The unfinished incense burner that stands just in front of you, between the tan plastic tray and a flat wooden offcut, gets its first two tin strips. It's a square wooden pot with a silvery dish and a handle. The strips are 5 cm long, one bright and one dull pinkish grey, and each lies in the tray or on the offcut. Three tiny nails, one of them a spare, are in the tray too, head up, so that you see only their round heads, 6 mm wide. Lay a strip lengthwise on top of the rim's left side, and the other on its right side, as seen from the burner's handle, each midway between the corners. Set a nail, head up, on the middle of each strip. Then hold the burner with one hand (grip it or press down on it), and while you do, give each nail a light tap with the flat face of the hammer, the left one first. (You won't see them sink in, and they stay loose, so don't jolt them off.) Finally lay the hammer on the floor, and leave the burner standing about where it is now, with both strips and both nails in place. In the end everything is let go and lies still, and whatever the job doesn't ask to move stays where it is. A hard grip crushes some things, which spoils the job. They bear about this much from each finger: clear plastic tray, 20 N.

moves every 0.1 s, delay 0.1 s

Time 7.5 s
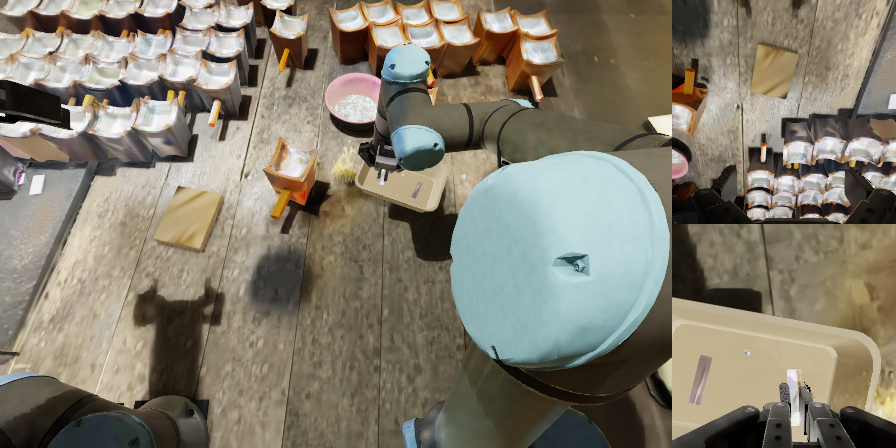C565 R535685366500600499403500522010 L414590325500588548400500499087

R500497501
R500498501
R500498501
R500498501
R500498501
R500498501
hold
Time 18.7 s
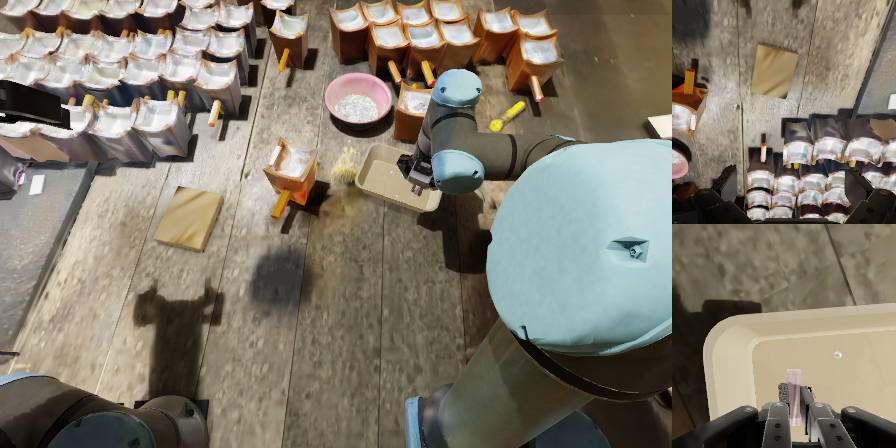C565 R556691359500600500412500547012 L414590325500588548400500499087

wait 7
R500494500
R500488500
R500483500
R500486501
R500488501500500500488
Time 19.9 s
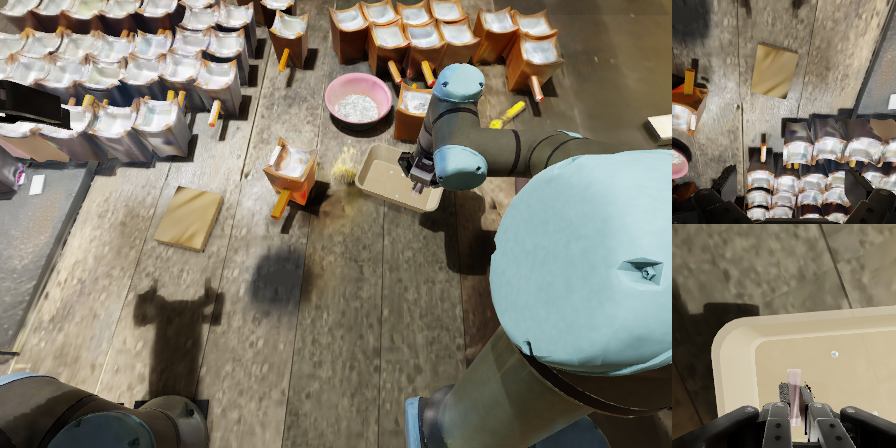C565 R556687359500600500412500547011 L414590325500588548400500499087

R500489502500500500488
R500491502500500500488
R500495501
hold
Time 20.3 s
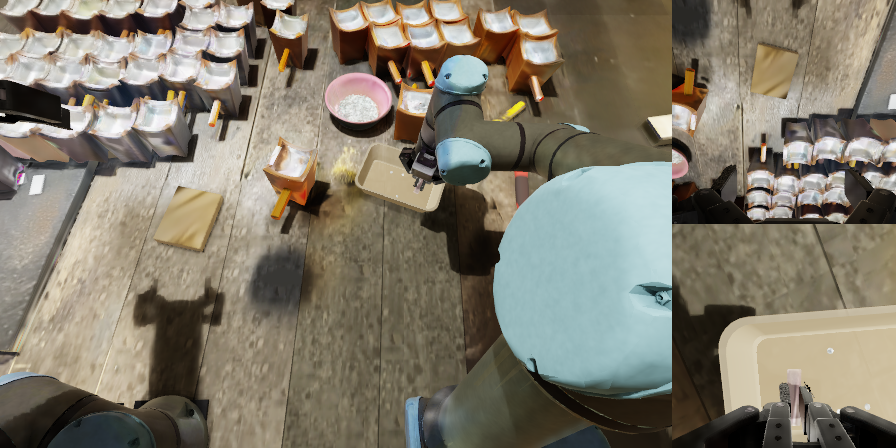C565 R556684359500600500412501547011 L414590325500588548400500499087

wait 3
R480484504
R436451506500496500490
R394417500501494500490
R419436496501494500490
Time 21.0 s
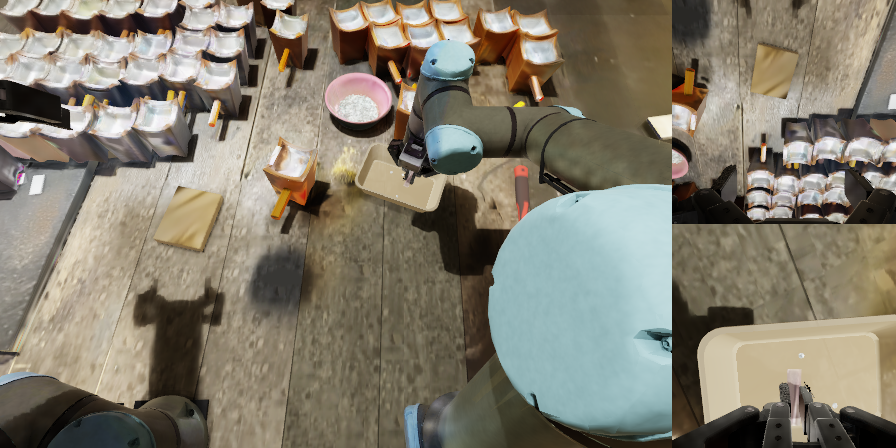C565 R544674360500600500411501545011 L414590325500588548400500499087

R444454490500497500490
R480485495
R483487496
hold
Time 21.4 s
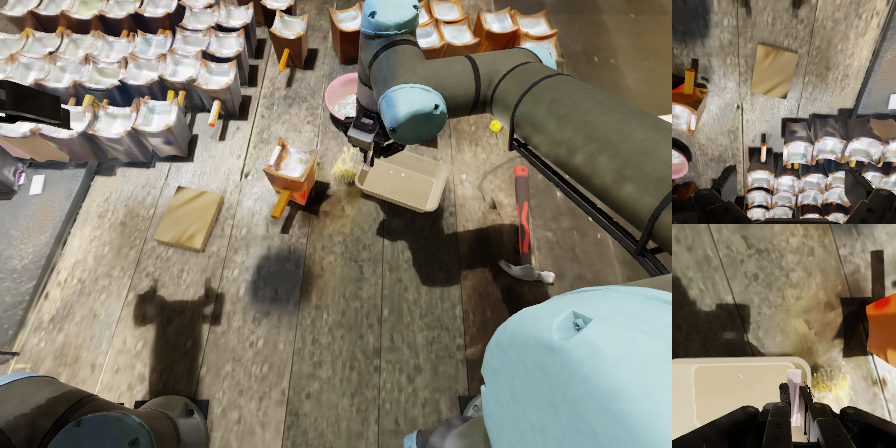C565 R524658358501600500409501541011 L414590325500588548400500499087

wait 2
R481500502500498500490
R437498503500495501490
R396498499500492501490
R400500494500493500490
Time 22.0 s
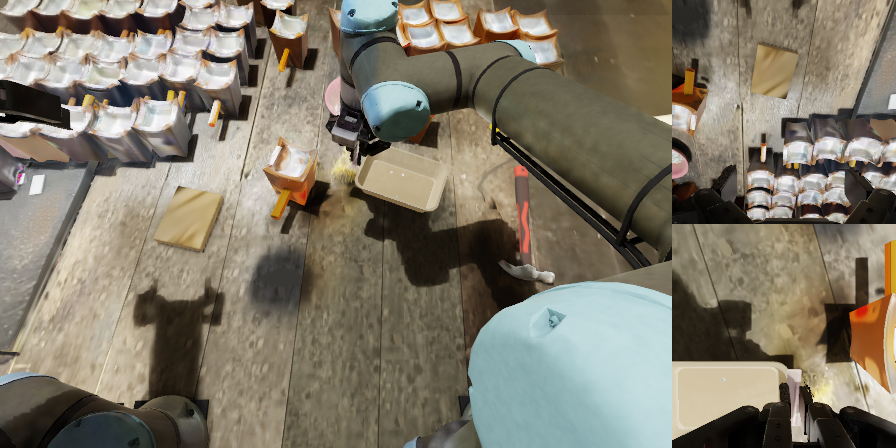C565 R506657359500600500407500536010 L414590325500588548400500499087

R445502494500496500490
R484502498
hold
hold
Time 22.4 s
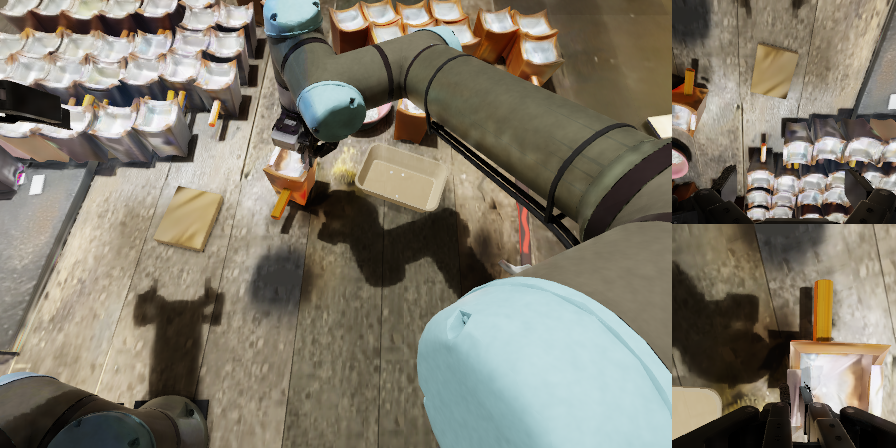C565 R492658357500600500406500533010 L414590325500588548400500499087

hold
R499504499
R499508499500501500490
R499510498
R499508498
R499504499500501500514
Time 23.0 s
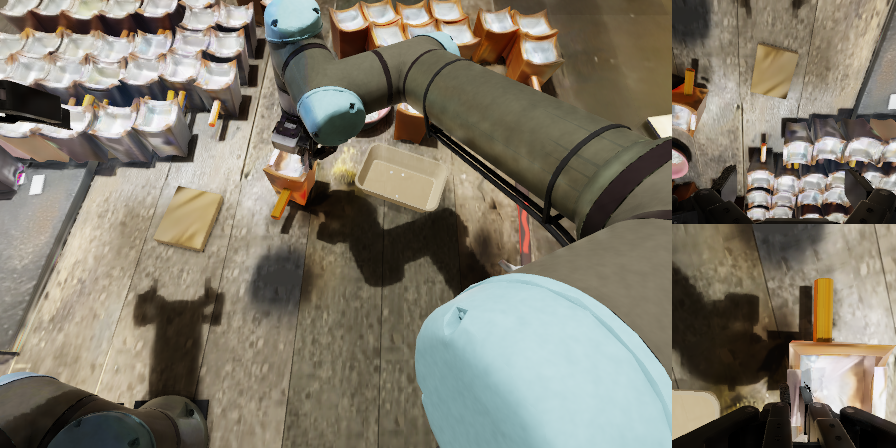C565 R492660357500600500406500534010 L414590325500588548400500499087

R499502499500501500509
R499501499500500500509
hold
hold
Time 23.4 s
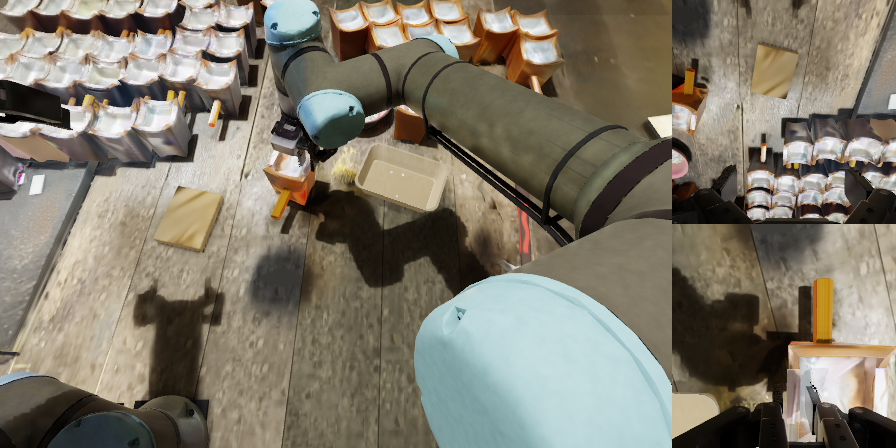C565 R492660357500600500406500534020 L414590325500588548400500499087

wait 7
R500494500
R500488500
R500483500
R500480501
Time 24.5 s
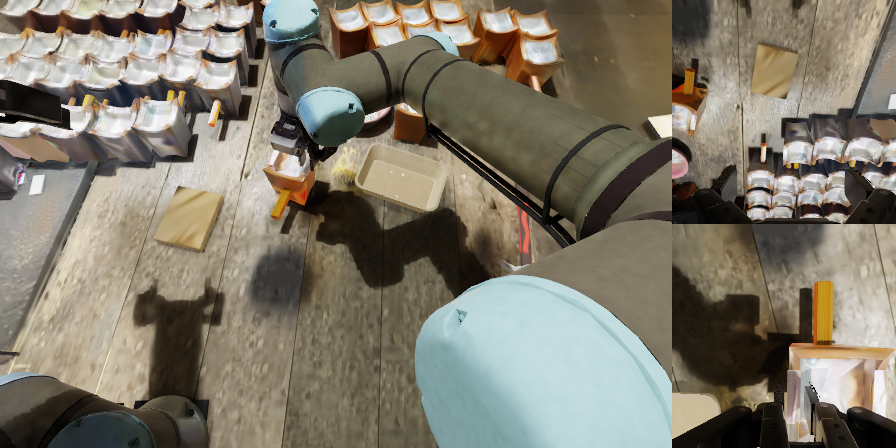C565 R492658357500600500406500534019 L414590325500588548400500499087

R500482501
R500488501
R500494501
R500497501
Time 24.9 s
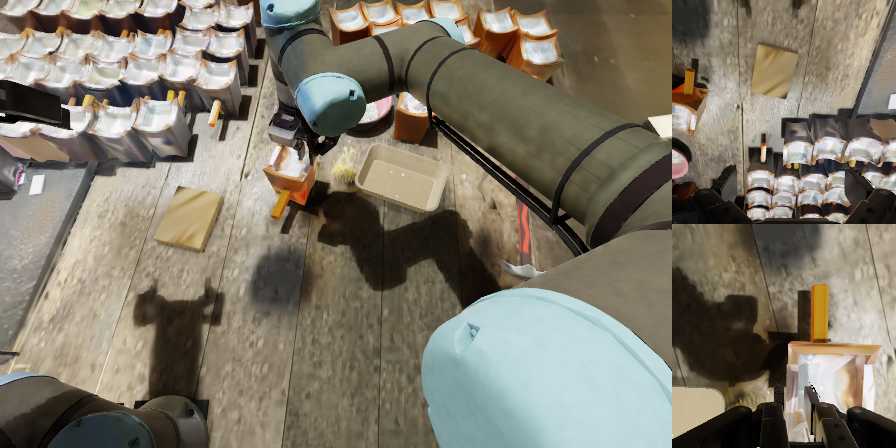C565 R492654357500600500406500534019 L414590325500588548400500499087

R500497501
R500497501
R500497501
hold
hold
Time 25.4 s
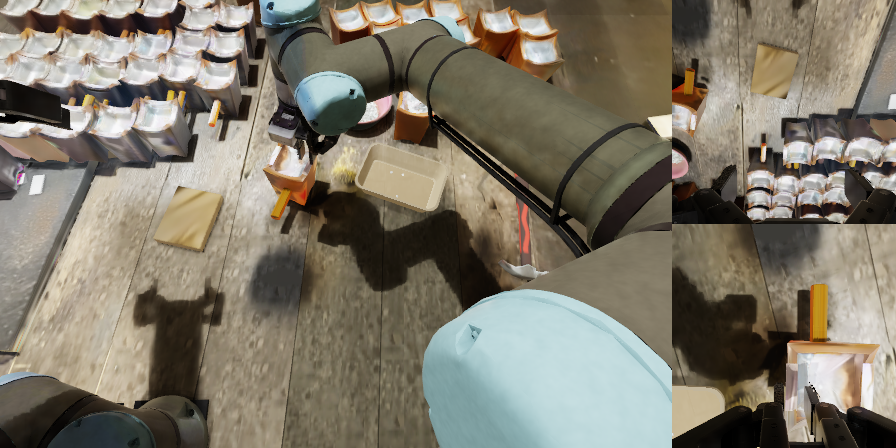C565 R492654357500600500406500534019 L414590325500588548400500499087

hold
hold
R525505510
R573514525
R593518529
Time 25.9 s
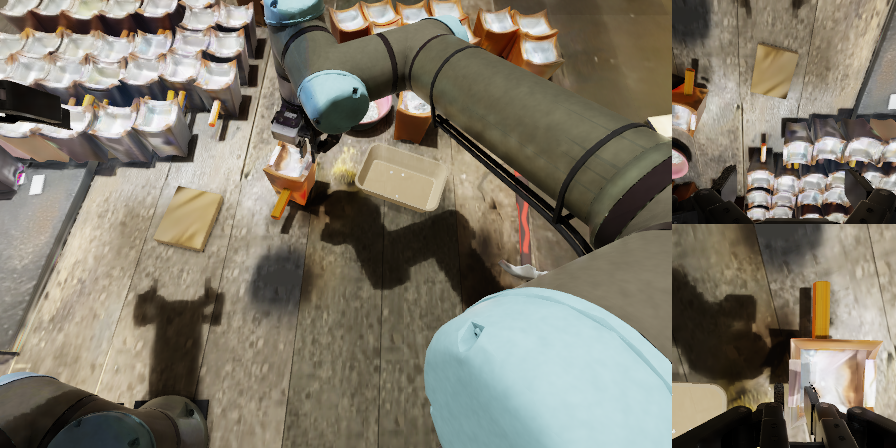C565 R497654359500600500406500534019 L414590325500588548400500499087

R563512517
R519504504
hold
hold
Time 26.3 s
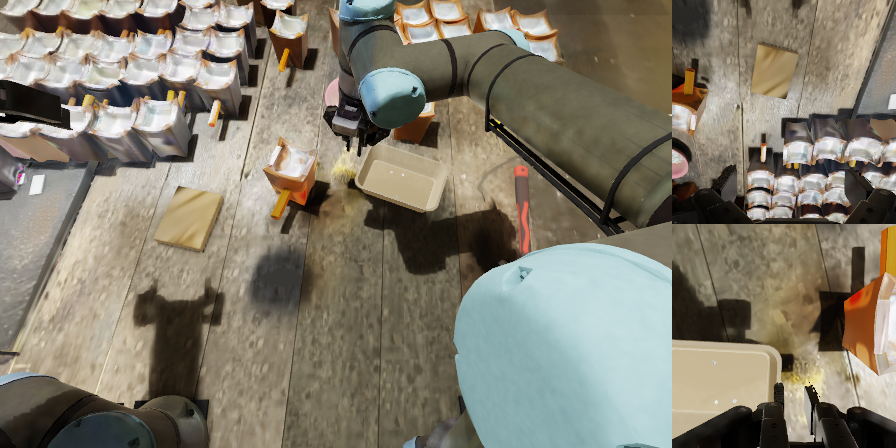C565 R517658365500600500406500534019 L414590325500588548400500499087

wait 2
R515520508
R548562522
R581599528
R579594519
R544551506
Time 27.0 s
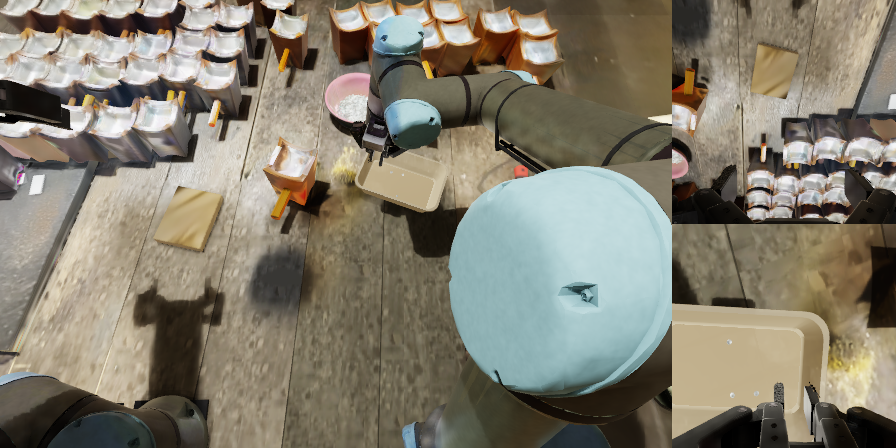C565 R534680371500600501406499534019 L414590325500588548400500499087

R513515501
hold
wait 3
R500502500499501500494
R500503500499501500494
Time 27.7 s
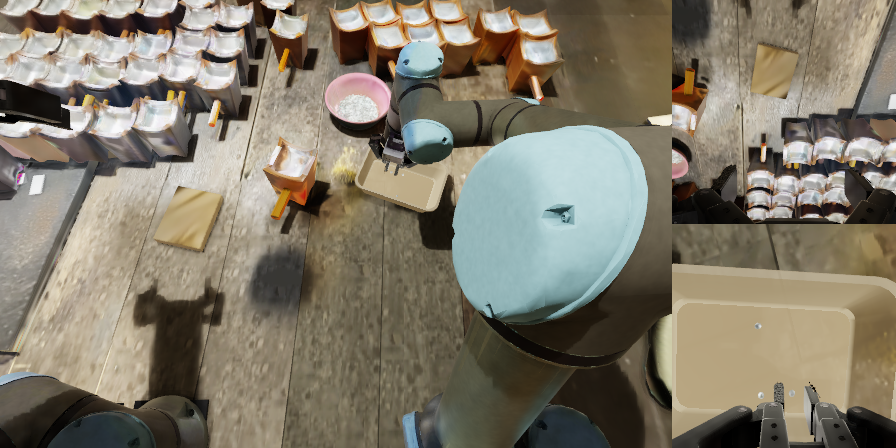C565 R541688372500600500406500534019 L414590325500588548400500499087

R500504500500500500494
R501503500
R501503500
R501504499
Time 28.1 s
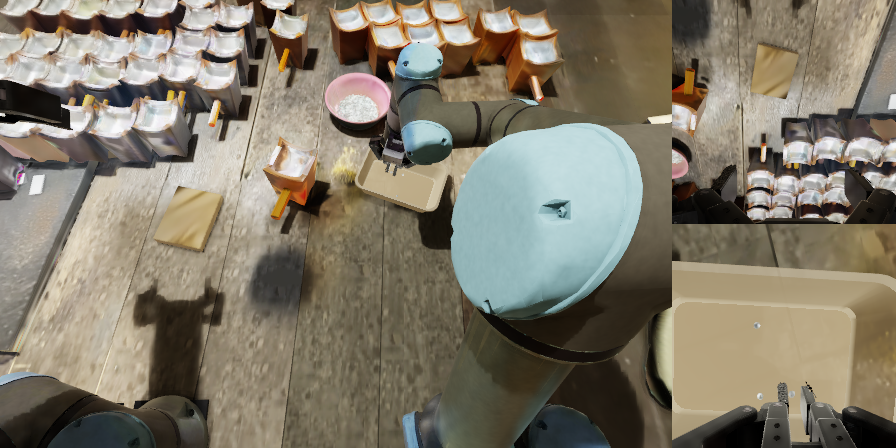C565 R541689372500600500406500534013 L414590325500588548400500499087

R501504499
R501504499
R501503500
R501504499
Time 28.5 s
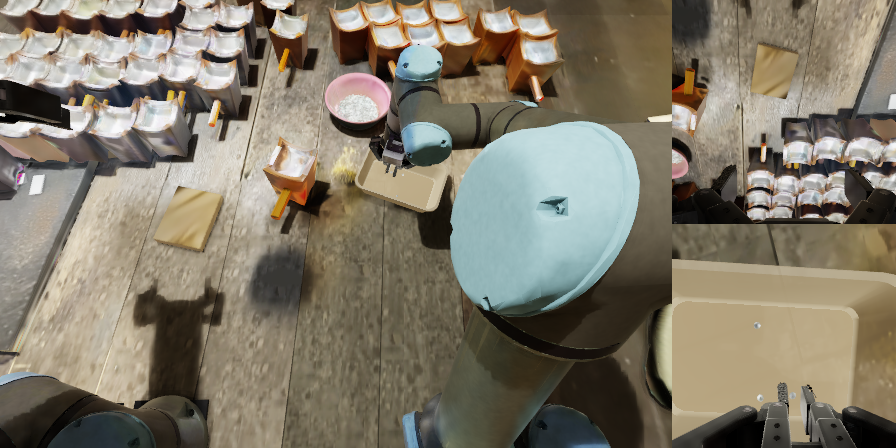C565 R542690372500600500406500534013 L414590325500588548400500499087

R501504499
R501503499
hold
hold
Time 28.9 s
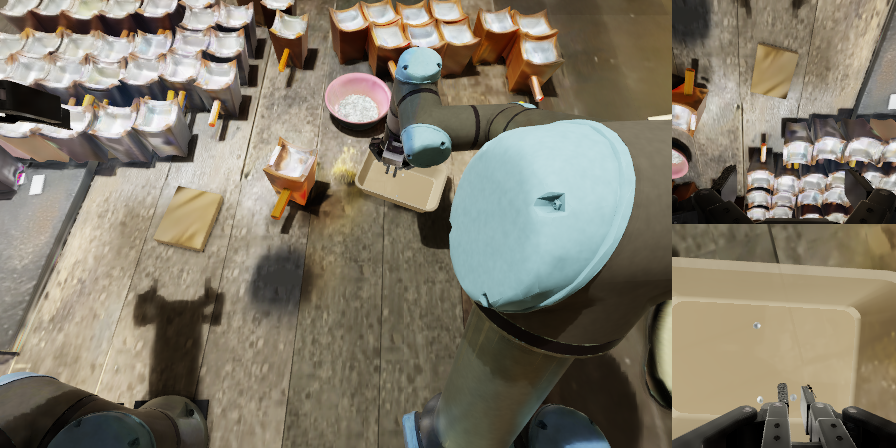C565 R542691372500600500406500534013 L414590325500588548400500499087

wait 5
R500500500500500500491
R500500500500500500491
R500500500500500500491
hold
hold
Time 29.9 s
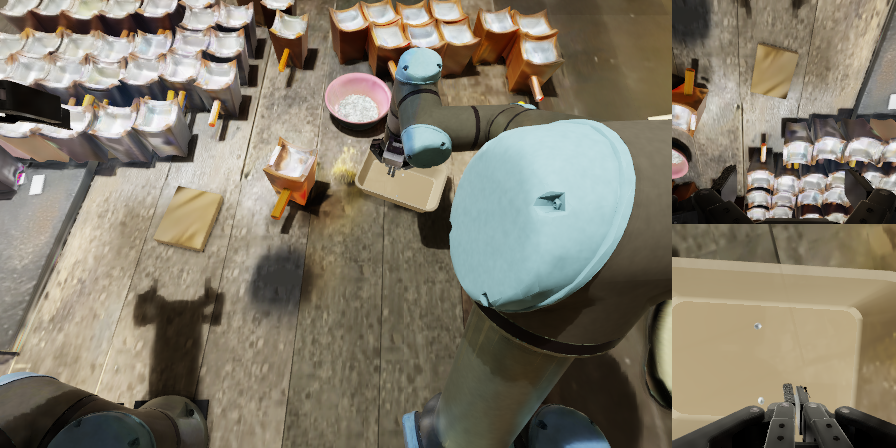C565 R542691372500600500406500534004 L414590325500588548400500499087

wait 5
R500494500
R500488500
R500482500
R500484502
R500486502500500500490
R500488502
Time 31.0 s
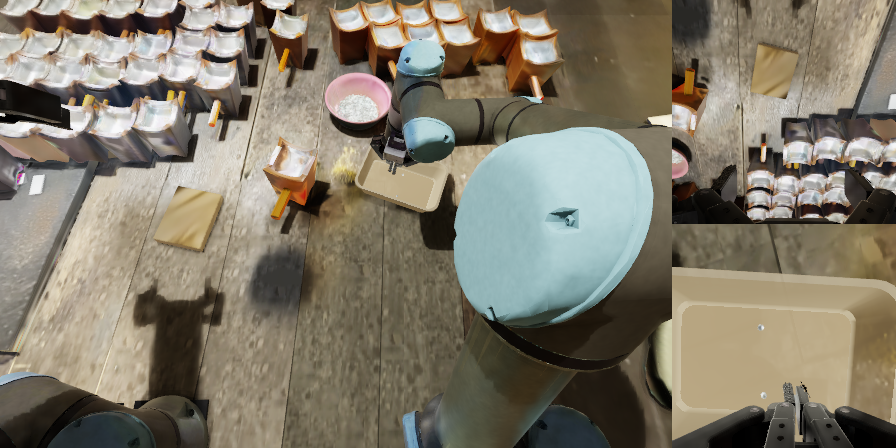C565 R542687372500600500406500534004 L414590325500588548400500499087

R499489502
R500494501
R500497501
R500497501
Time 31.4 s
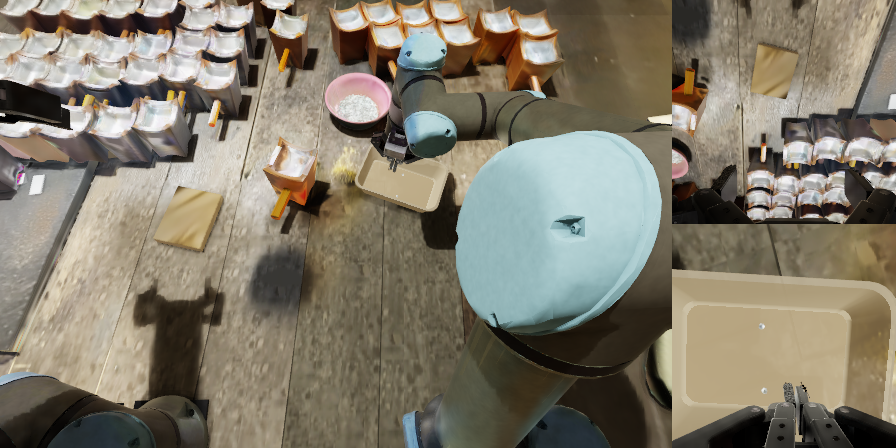C565 R542684372500600500406500534004 L414590325500588548400500499087

R500498501
R500498501
R500498501
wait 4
R487491501
R456468503
R417439501
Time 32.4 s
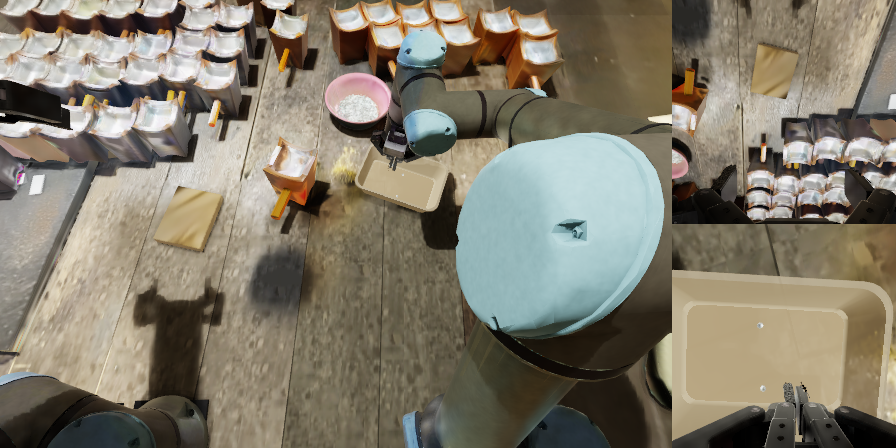C565 R537681373500600500406500534004 L414590325500588548400500499087

R392419491
R395419480
R424439478
R463470487
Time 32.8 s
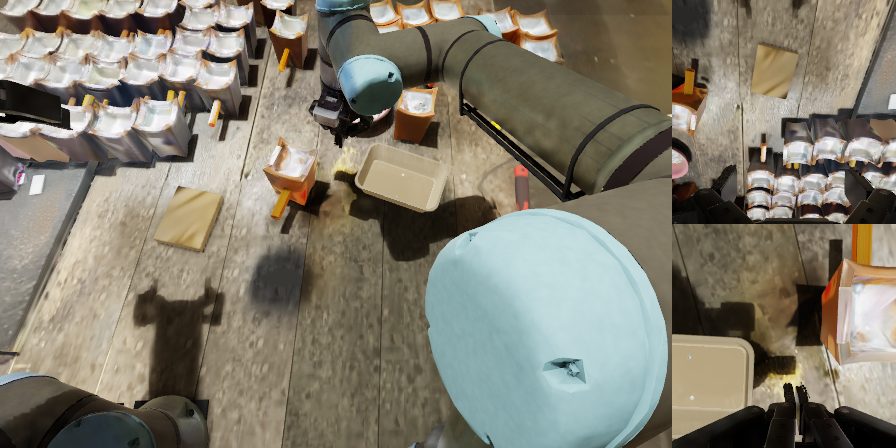C565 R502653368500600500406500534004 L414590325500588548400500499087

R490492495
hold
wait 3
R473507498
R423518492
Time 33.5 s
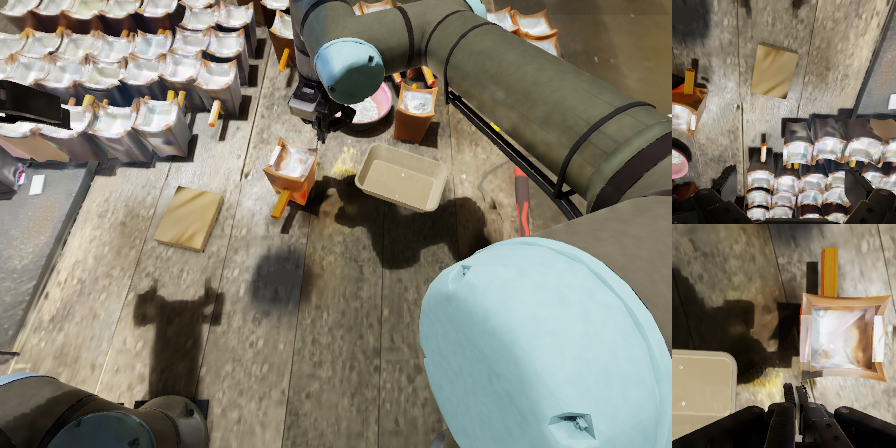C565 R499651367500600500406500534004 L414590325500588548400500499087

R401525487
R433518489
R479508495
hold
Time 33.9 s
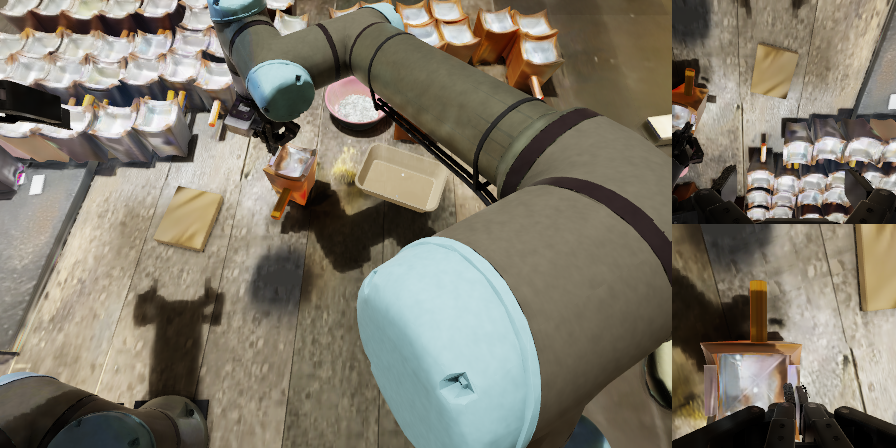C565 R474657364500600500406500534004 L414590325500588548400500499087

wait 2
R500505501
R500508501
R500511500
R500508499
R500505499500500499516
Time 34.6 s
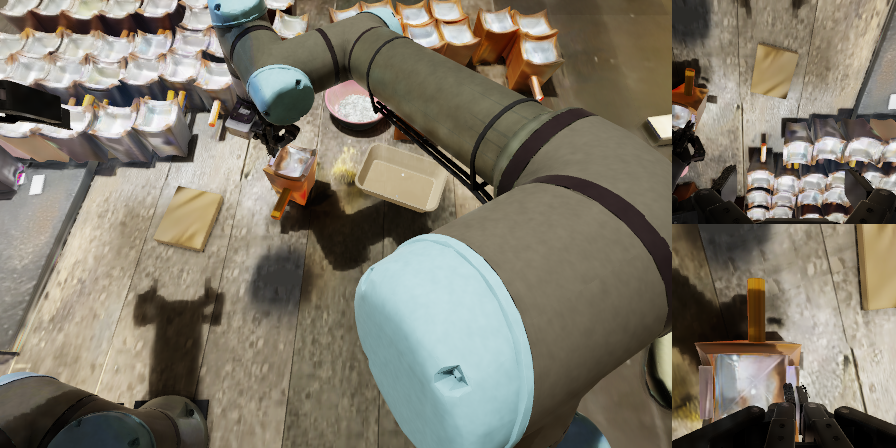C565 R473660364500600500406500534004 L414590325500588548400500499087

R500502500500500499516
R500501500500500500516
R500500500500500500505
hold
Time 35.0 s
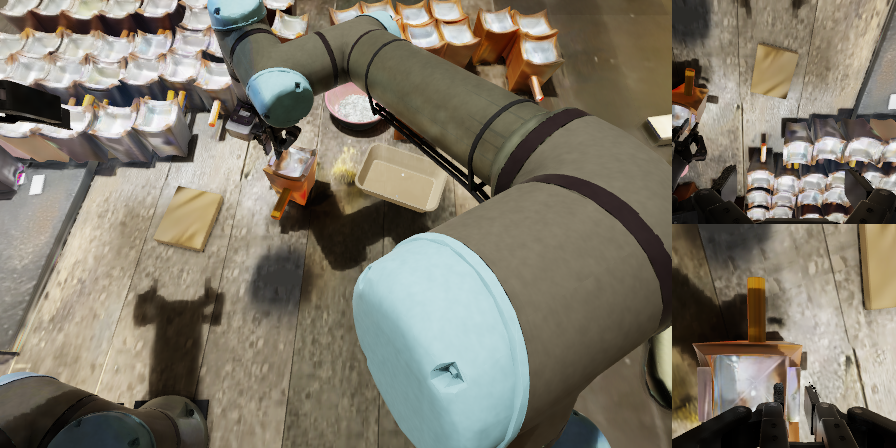C565 R473660364500600500406500534020 L414590325500588548400500499087

hold
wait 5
R500494500
R500488500
R500488500
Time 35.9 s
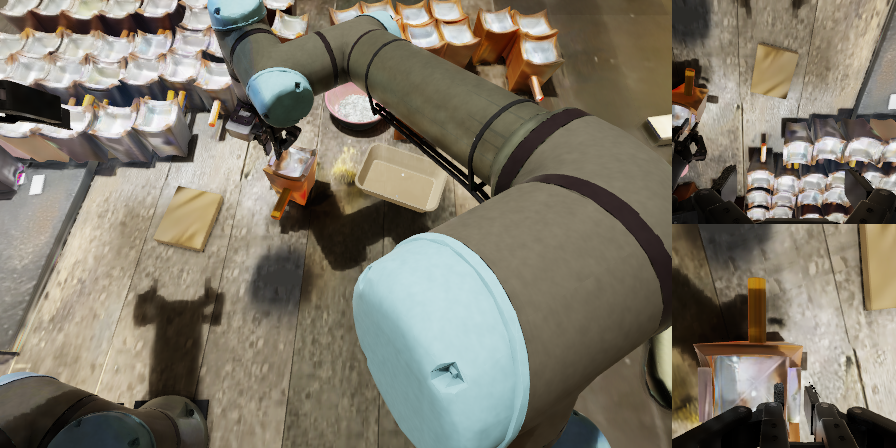C565 R474659364500600500406500534019 L414590325500588548400500499087

R500488500
R500487500
R500484500
R500490501
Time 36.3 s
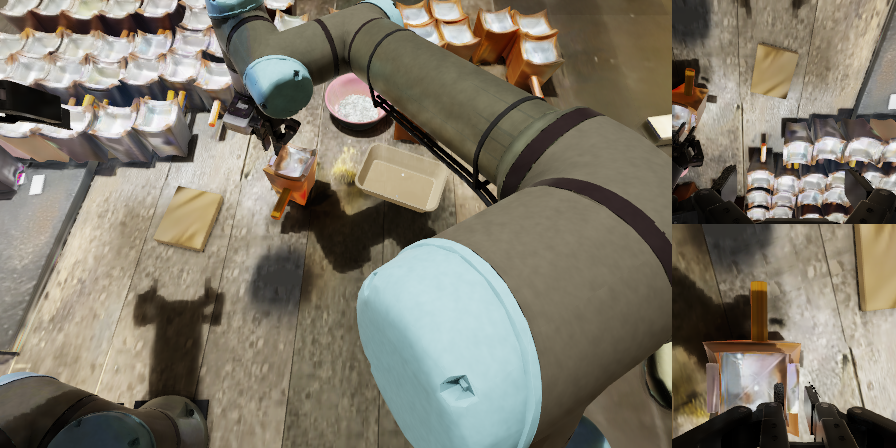C565 R474654364500600500406500534019 L414590325500588548400500499087

R500496500
hold
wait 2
R516497500
R552491497
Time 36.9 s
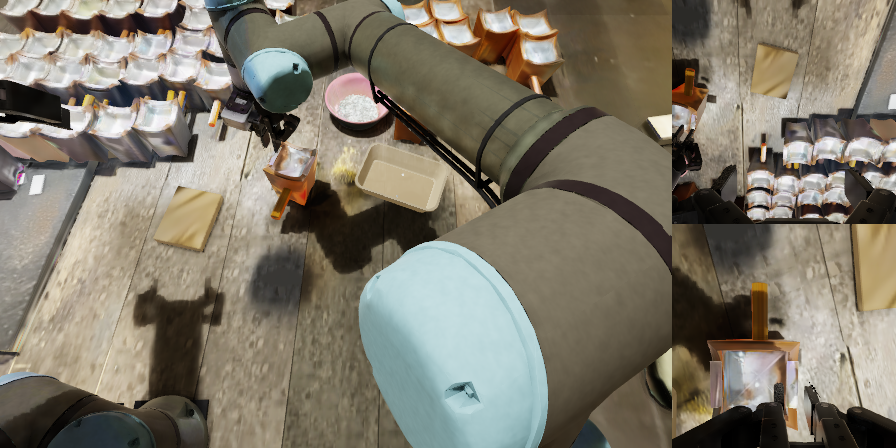C565 R474653364500600500406500534019 L414590325500588548400500499087

R585487492
R580489489
R543495492
R512499498
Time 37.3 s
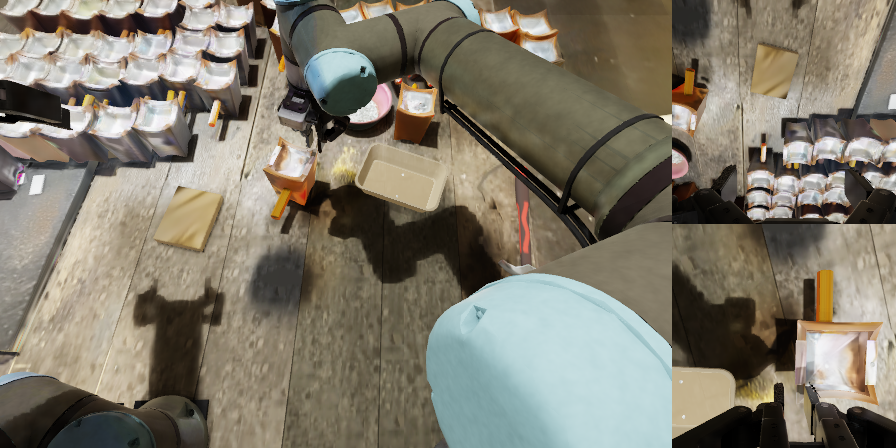C565 R498650361500600500406500534019 L414590325500588548400500499087

hold
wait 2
R510510503
R537535507
R571565507
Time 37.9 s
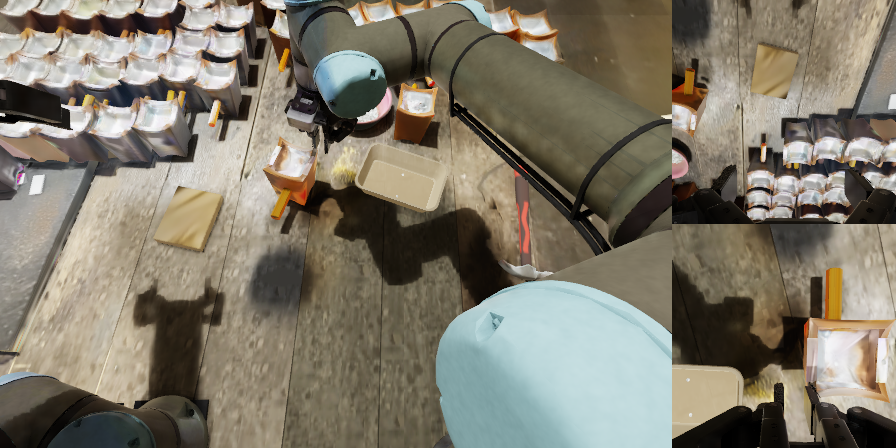C565 R501651361500600500406500534019 L414590325500588548400500499087

R597585499
R602586486
R588573477
R559548479
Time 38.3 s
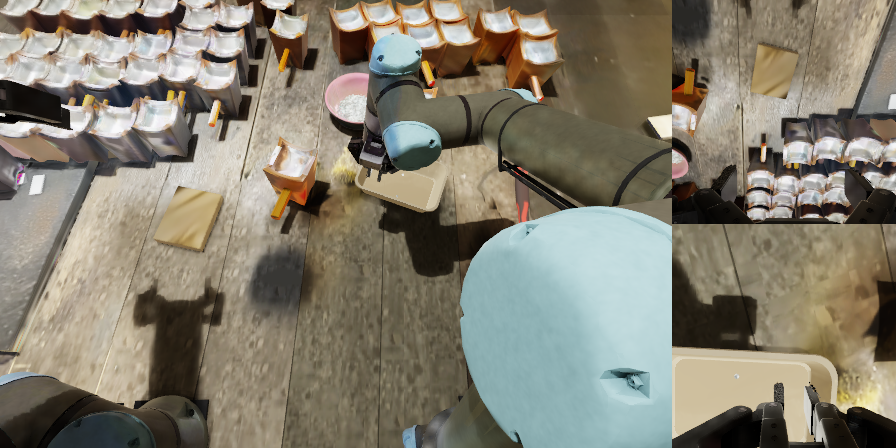C565 R537683358500600500406500534019 L414590325500588548400500499087

R527522488
R507505496
R501500499
hold
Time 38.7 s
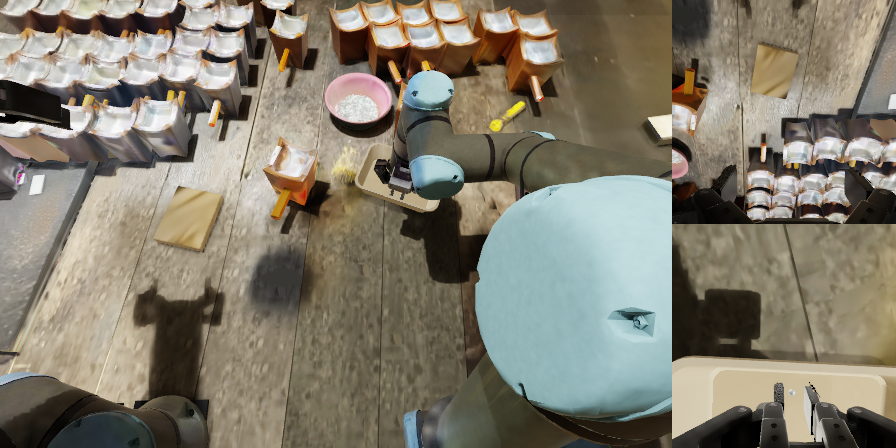C565 R544688355500600500406500534019 L414590325500588548400500499087

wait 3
R500501500500501500494
R500502500500501500494
R500503500500500500494
R500504500
R500505500
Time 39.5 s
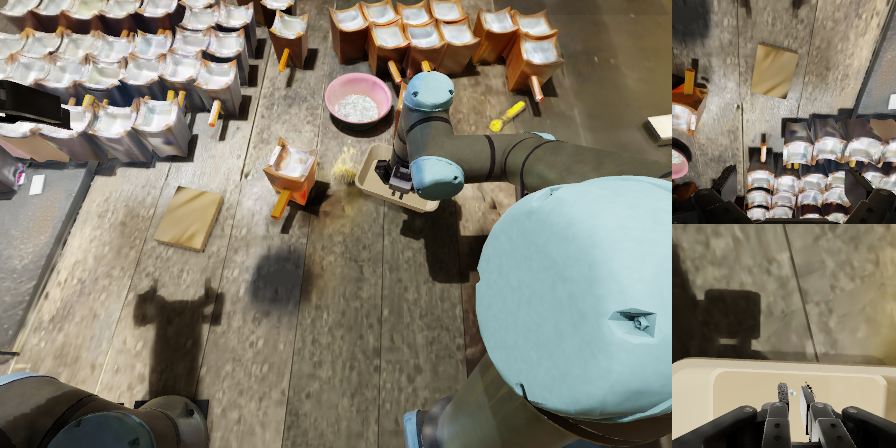C565 R544688355500600500406500535013 L414590325500588548400500499087

R500505500
R500504499
R500504499
R500504500
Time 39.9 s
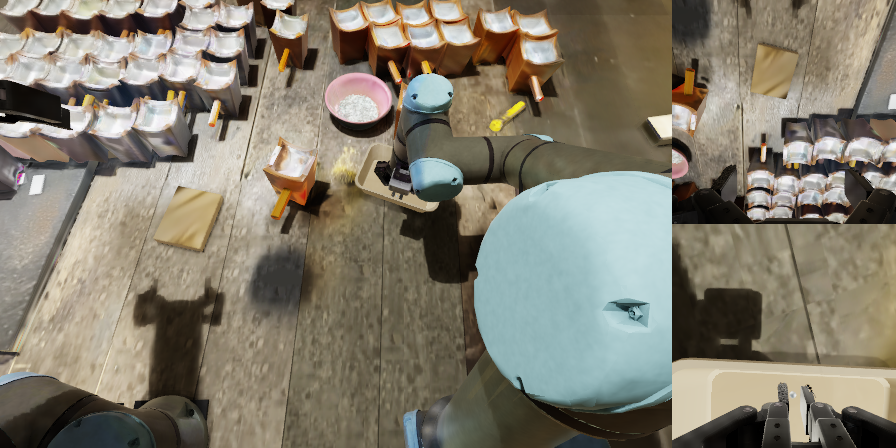C565 R544689355500600500406500534013 L414590325500588548400500499087

R501504500
R501504500
R500503500
R500502500
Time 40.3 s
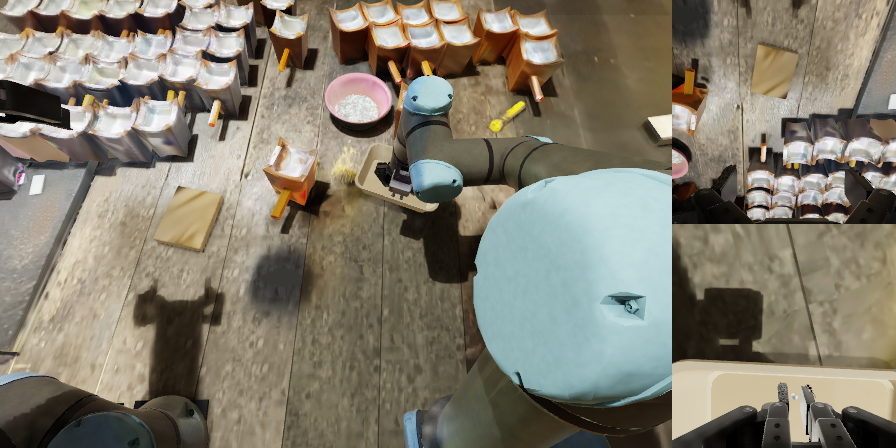C565 R544690355500600500406500534013 L414590325500588548400500499087

hold
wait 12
R500501500500500500491
R500500500500500500491
R500500500500500500491
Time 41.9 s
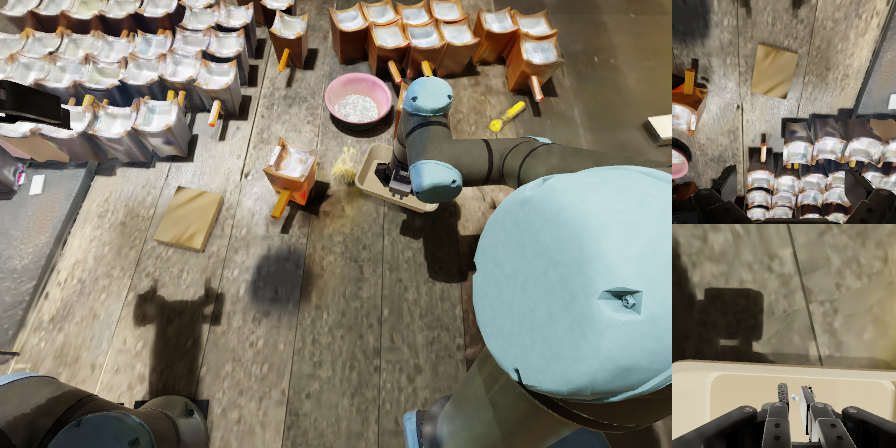C565 R544691355500600500406500534005 L414590325500588548400500499087

hold
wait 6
R500494500
R500488500
R500483501
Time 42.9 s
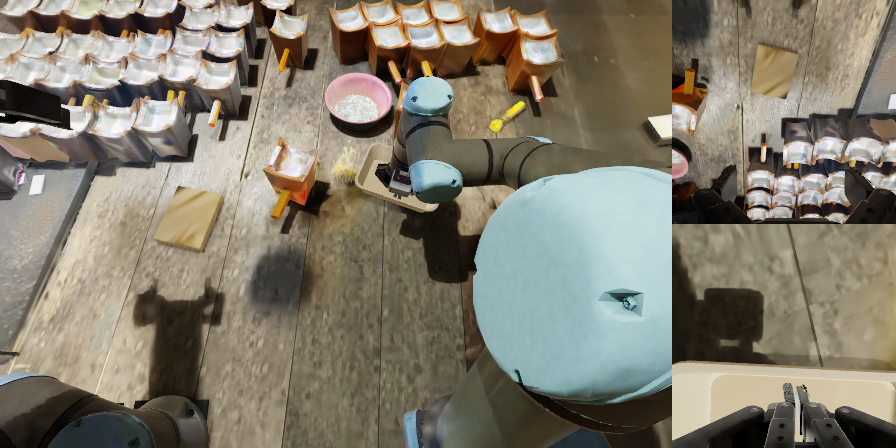C565 R544690355500600500406500534005 L414590325500588548400500499087

R500487501
R500489501500500500490
R500490500
R500492501
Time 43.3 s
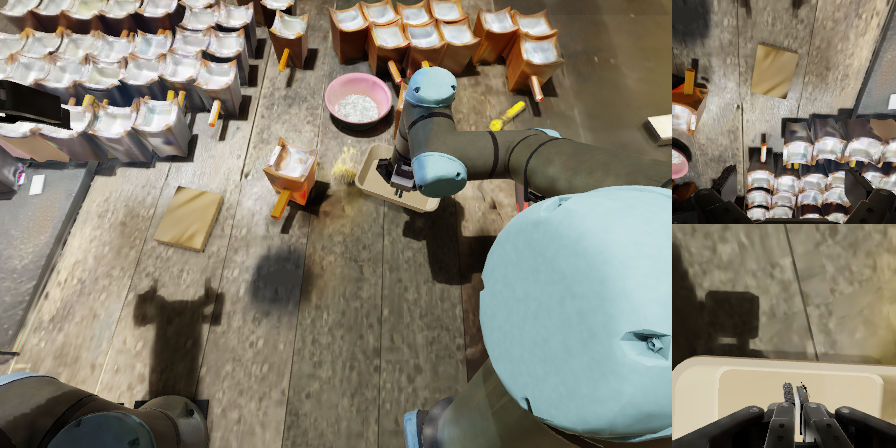C565 R544685355500600500406500534004 L414590325500588548400500499087

R500496501
hold
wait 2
R490493503
R467476507
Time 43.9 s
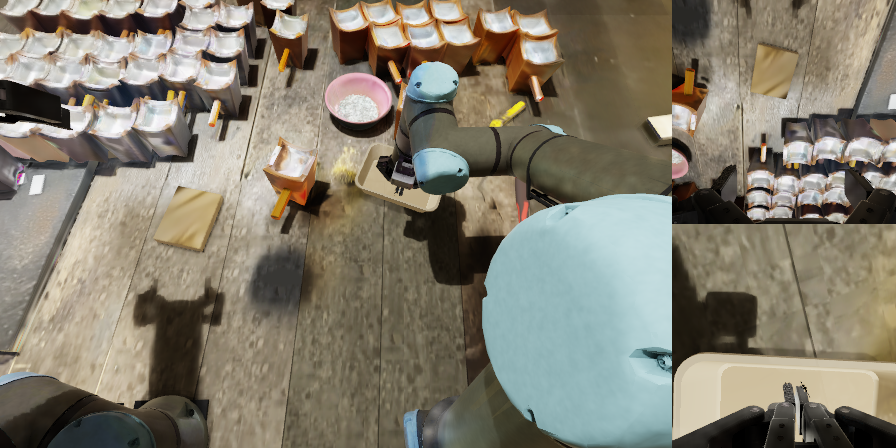C565 R544683355500600500406500534004 L414590325500588548400500499087

R438454509
R419437506
R419436499
R440452495
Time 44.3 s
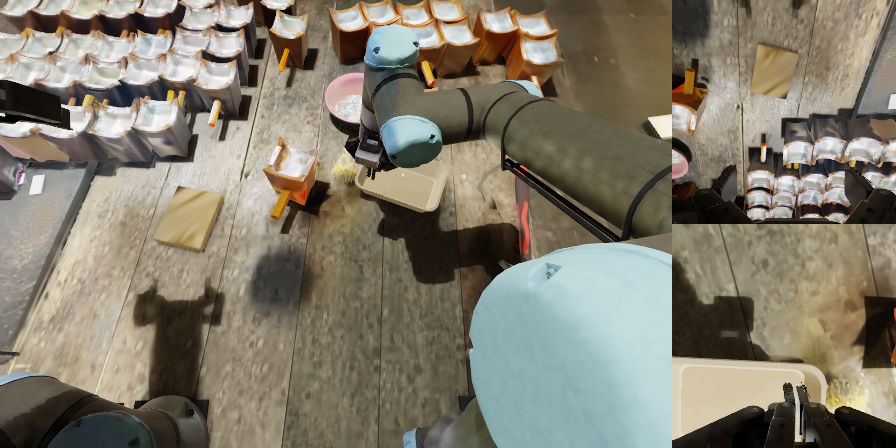C565 R519664358500600500406500534004 L414590325500588548400500499087

R470477495
R492494498
hold
hold
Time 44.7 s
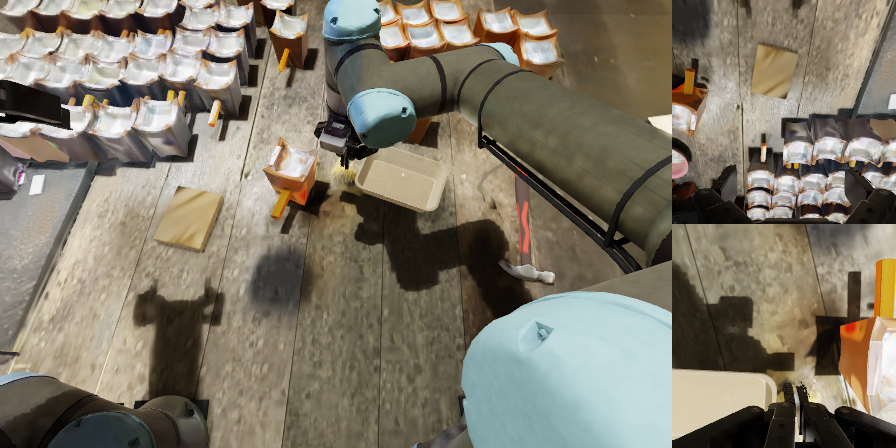C565 R512659357500600500406500534004 L414590325500588548400500499087

hold
R480498501
R443496503
R426496502
R450499500
R484501499
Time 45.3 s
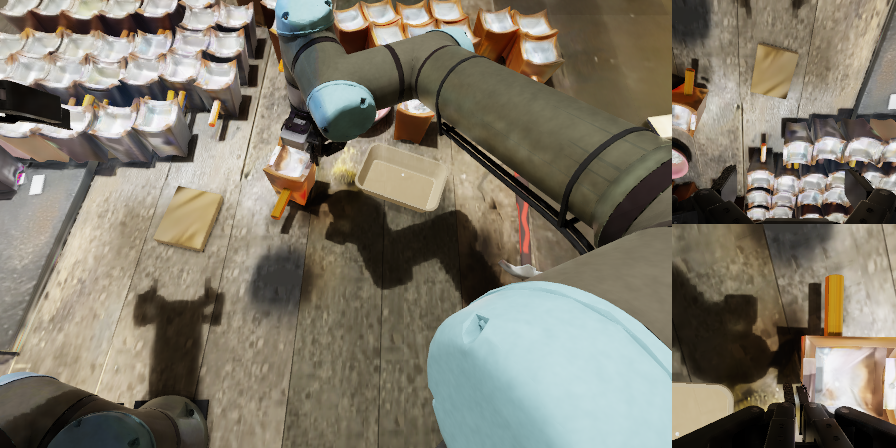C565 R492657357500600500406500534004 L414590325500588548400500499087

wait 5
R500504500
R499507500
R499510500
R499508500
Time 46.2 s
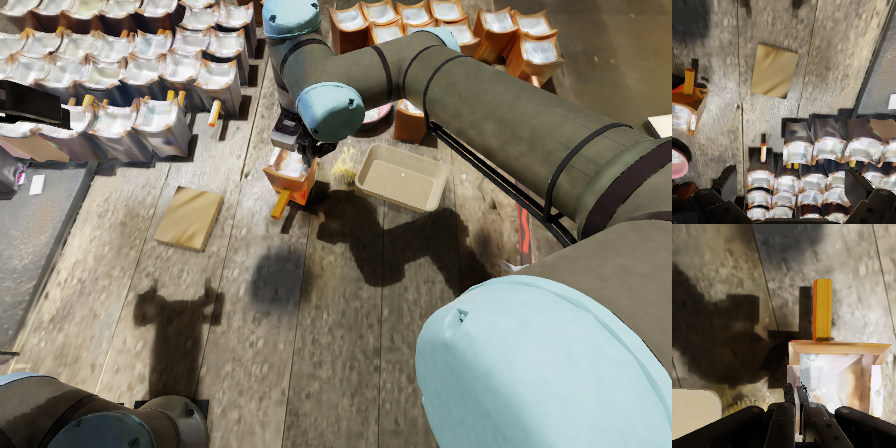C565 R492659357500600500406500534004 L414590325500588548400500499087

R500504499500500500515
R500501499500500500515
R500501499500500500515
R500500499500500500506
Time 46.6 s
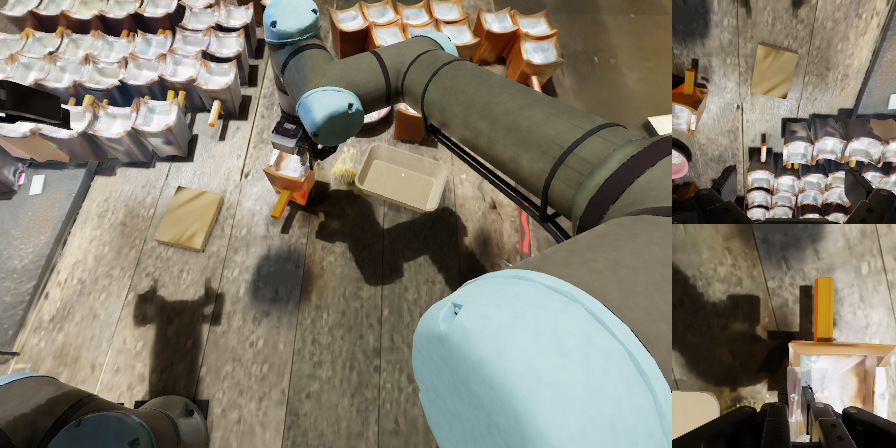C565 R492660357500600500406500534019 L414590325500588548400500499087

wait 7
R499494500
R499488500
R500483501500500500525
R500482501500500500525
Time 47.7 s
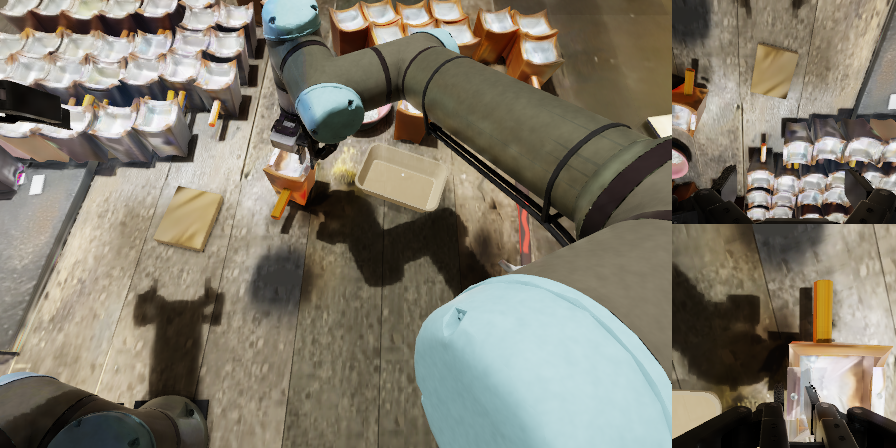C565 R492658357500600500406500534019 L414590325500588548400500499087

R500484501500500500525
R500490501500500500511
R500496501
hold
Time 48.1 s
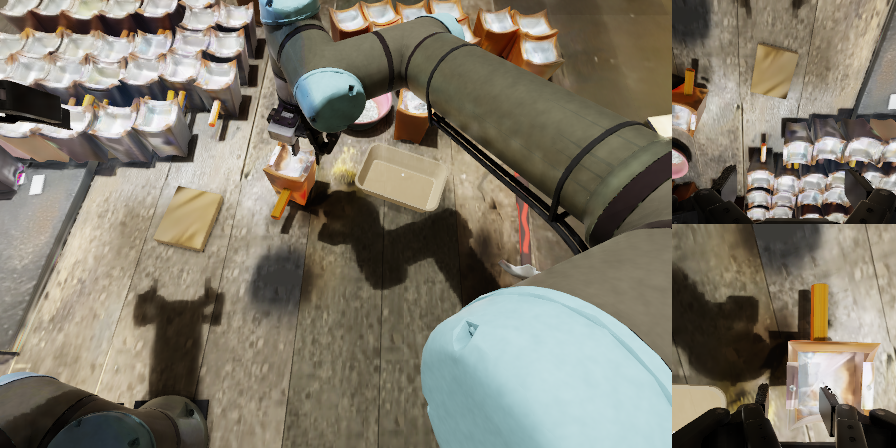C565 R492653357500600500406500534044 L414590325500588548400500499087

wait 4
R515502501
R554507502498498499500
R602514497495496497500
R634520486493495497500
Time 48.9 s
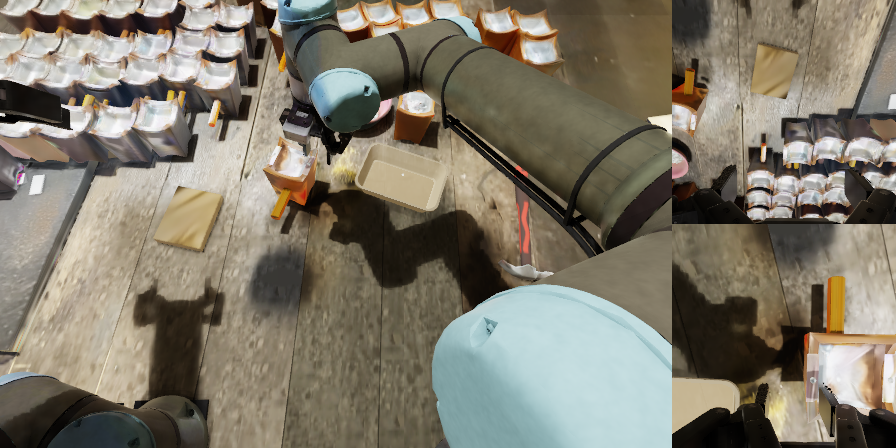C565 R503655358501600498406502533044 L414590325500588548400500499087

R637523472492495498500
R617521464493495499500
R577515470495496500500
R535507484497498500500
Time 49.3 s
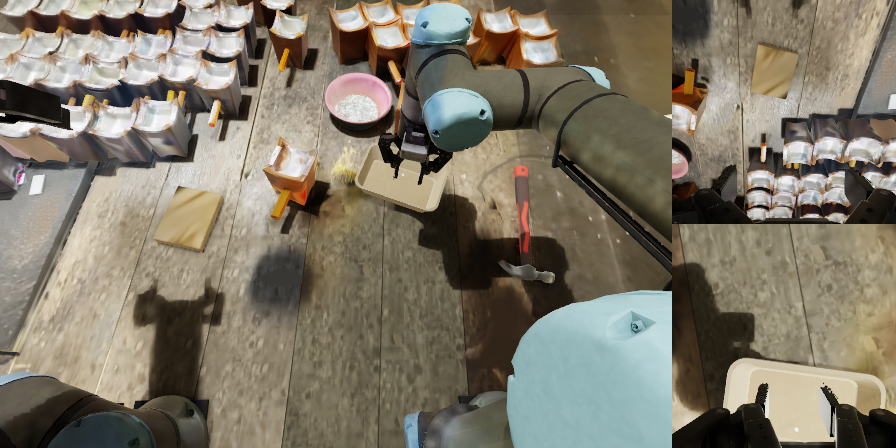C565 R547662348504599489404506527044 L414590325500588548400500499087

R509502496
hold
hold
hold
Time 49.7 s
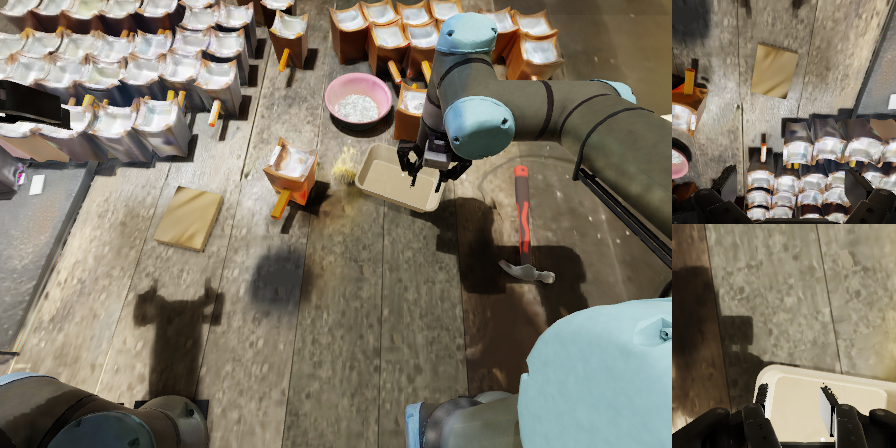C565 R553663346504599487404507525044 L414590325500588548400500499087

R507503501
R527510502499499500500
R555519503497498501500
R581528499494497502500
R596532493493497503500
R601534483493496504500
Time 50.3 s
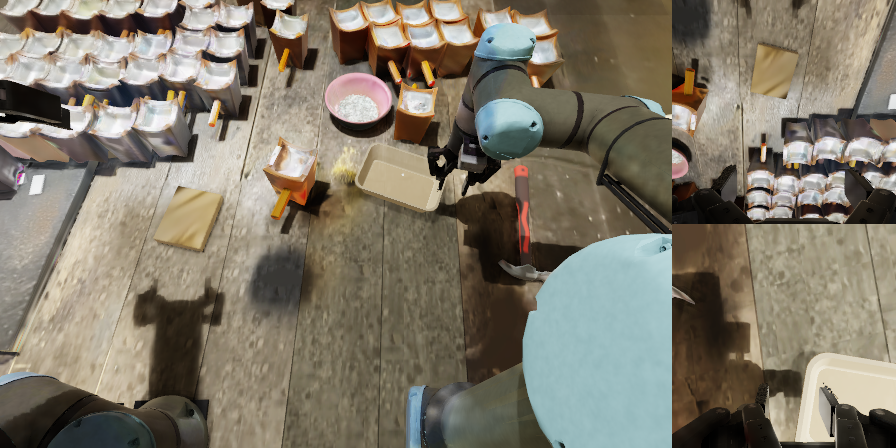C565 R578671346502598482403506522044 L414590325500588548400500499087

R597533475494496505500
R586530471495497505500
R567524472496498505500
R543516480497499503500
